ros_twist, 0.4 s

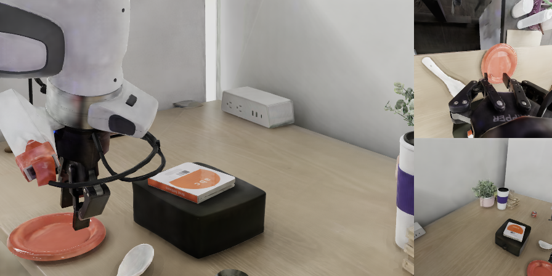R 427 163 67, 3 34 -94, 7 94 34, 43. Camera 103 -537 426, 59 74 -32, 78 -62 0

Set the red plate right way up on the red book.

twist: {linear: {x: -0.004, y: 0.002, z: -0.011}, angular: {x: -0.03, y: 0.00, z: 0.00}}
gripper: {position: 0.043}
